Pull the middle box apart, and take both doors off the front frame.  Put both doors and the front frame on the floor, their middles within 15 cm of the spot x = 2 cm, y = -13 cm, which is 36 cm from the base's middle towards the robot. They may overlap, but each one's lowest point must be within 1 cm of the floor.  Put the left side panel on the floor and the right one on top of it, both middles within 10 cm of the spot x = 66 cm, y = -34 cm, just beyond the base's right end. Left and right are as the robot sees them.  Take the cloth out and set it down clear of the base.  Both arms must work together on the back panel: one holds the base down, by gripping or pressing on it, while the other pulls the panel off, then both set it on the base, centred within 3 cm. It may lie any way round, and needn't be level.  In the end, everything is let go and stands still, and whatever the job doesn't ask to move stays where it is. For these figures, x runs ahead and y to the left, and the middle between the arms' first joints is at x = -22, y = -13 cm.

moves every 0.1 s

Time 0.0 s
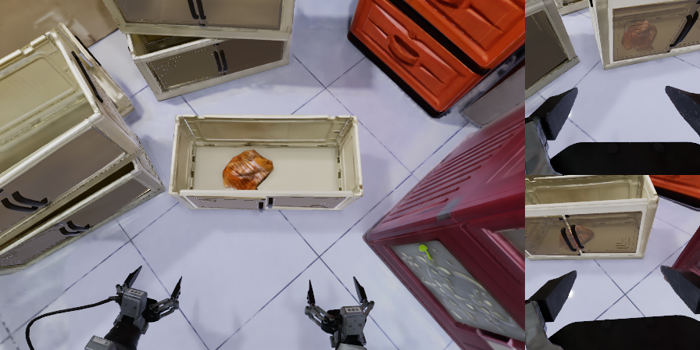C574 R542693248495556582600502505102e557622099 L443699250520561577597497477102e399620115

R486509512503501500486 L518494515498512502488
R472518523506501500486 L537488531497524505488
R462525528507501501477e491533527 L544477545499529506479
R463526528507501500484e496532531 L546478544498529505485
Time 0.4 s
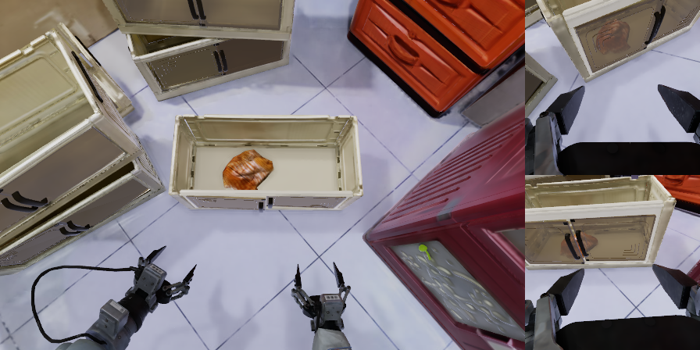C574 R533699257498549587600501502082e553631106 L457696260539567563585500447084e387629134

R461526528507501500477 L545479544498529505478
R462526528507501500484 L544481543498529506485e466516608
R462527528507501500477e493530538 L542483543498529506479e456488631
R464527528507501500484e499529542 L542483543498530506485
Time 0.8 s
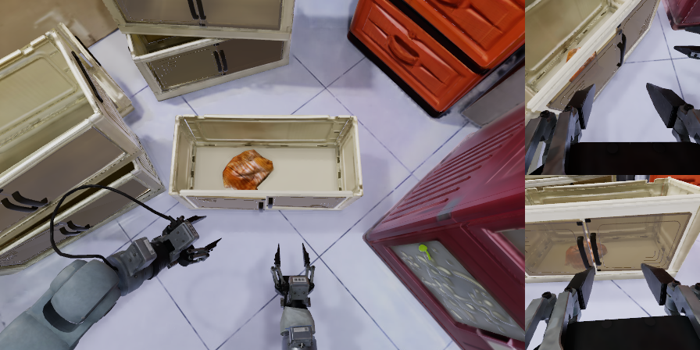C574 R519707268500539592600500500057e548642119 L476688275557573539556501417060e374632178

R461526528507500500477 L534491543498530508482
R462526528506501500484 L535496543497530508489
R467524525505501500481e489521544 L530503544498527507494e531481592
R482515514503500499488e509513532 L515503529499514504500e518484553
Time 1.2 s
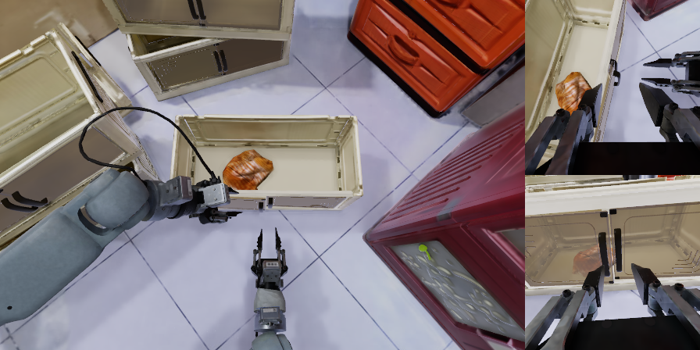C574 R506715278502530595600501498033e543651134 L490687288561578513519502402046e378624217

R493507504501499499492e516506518 L498505514500503503500e505492517
R489509508502500500500 L508508513498511503500
R484509511 L513508517498515503500
R489506508e507506521 L507502518500507502500e517494524
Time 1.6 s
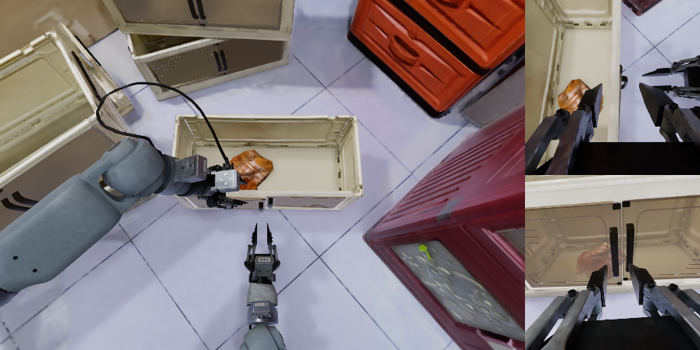C574 R502718281502529596600501497029e545654141 L494689293559580503505501400046e385622228

R495505504501500499500e514504520 L501505512499505502500
R495502504 L502504505499504502500
R495501501 L501501505
L498501501
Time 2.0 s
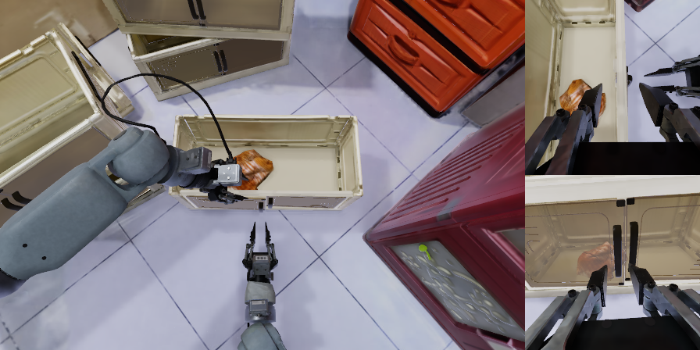C574 R501719282502527596600499498029e548655146 L495689295558582501501500400046e388621232

hold
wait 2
R500502509 L504508500
R501503515 L508513499
R501501518 L510514497
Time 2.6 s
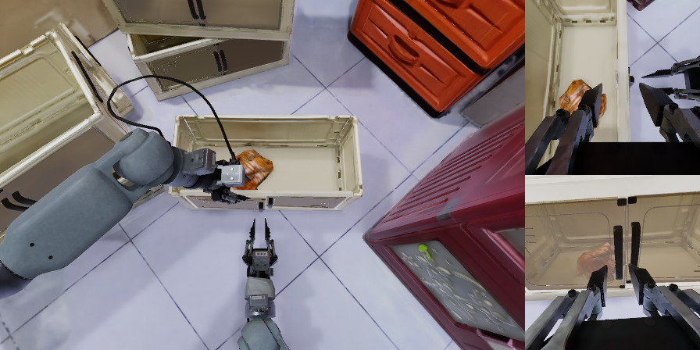C574 R501720285502527596600500498029e548655148 L496692295558582501501500400046e389621232

R502501511e513502519 L505510497
R501501508e515502520 L504508499
R498500509 L505508499
R498500509 L506508498
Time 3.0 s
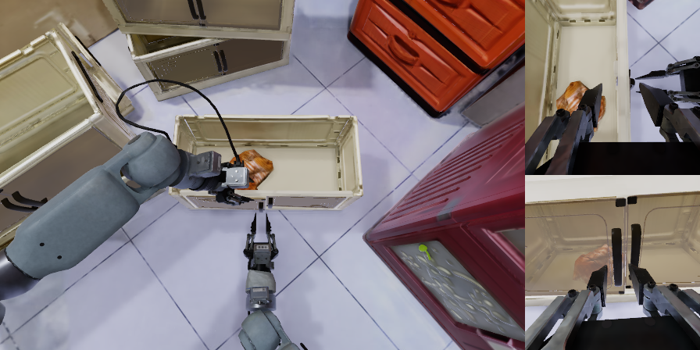C574 R502720289502527596600500498029e551656154 L498695295558582501501500400046e391623232

R499502508 L505508498
R499502508e507501515 L504508499
R500501509e510500518 L504508499
R500499508 L504506499
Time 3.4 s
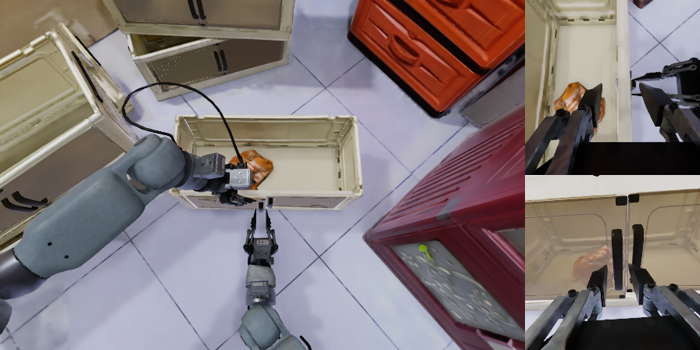C574 R501721292502528596600500498029e553656159 L500698295557582501501500400046e392624232

R499500504501499500471 L503504499499500499460
R500501501500500500471 L501502498499500499460
R500501500500500500482 L500502499500500500465
R500501500500500500488 L501500499500500500485
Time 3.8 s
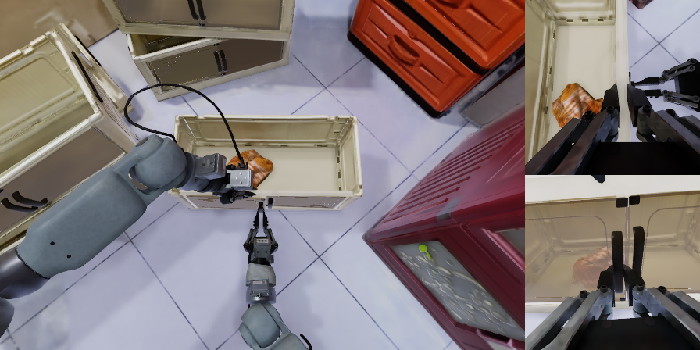C574 R501721292502527596600500498013e553656160 L500698295558582500501499400011e393624232

R500501500500500500488 L500500500500500500490
R500501500500500500488 L500500500500500500490
L500500500500500500490
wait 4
R500501486
R500501473
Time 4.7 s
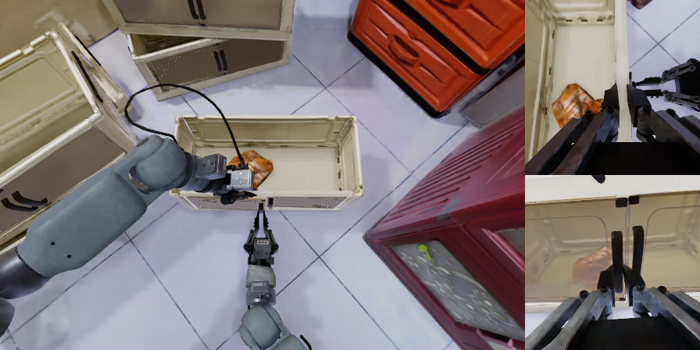C574 R502721290502527596600500497013e554656159 L500698294558581500501499400011e393624232

R498502463497499500490
R498502475497499500490e516496492 L499500502e499500499
R500501490e515498507 L499500502e499500499
R497496489499499500490
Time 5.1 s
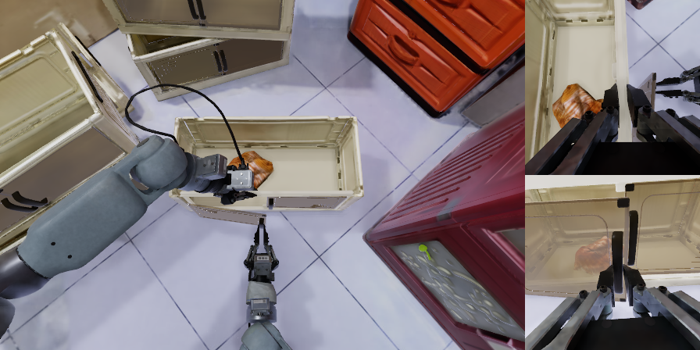C574 R502722281502530595600499498013e559654154 L500698294558581500501499400011e393624232

R494499476490500500490
R491507463481500501490
R488504464476500502490
R489503466474500501490e508496490
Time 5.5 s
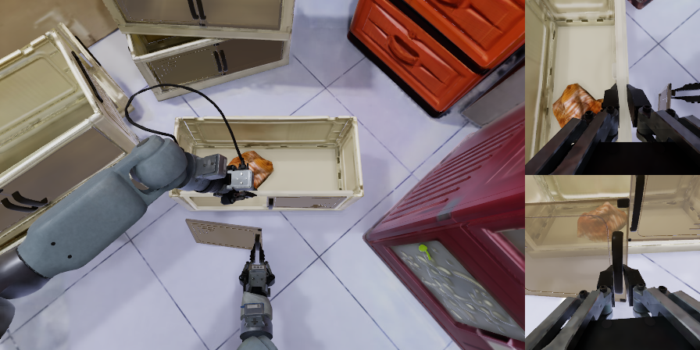C574 R499728267502558582600498499013e562653149 L500698295558581500501499400011e393624232

R489500468474501501490e502498496
R488502468473500501490
R488503468473500501490
R490504469474501501490
